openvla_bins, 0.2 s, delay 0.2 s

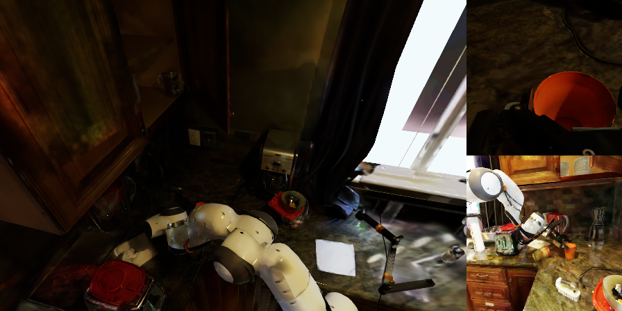R -162 269 1237, 52 -7 85, 80 40 -46, 88. Camera 1062, 0 -79 -62

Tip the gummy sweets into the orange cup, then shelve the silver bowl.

128 128 128 128 128 128 255
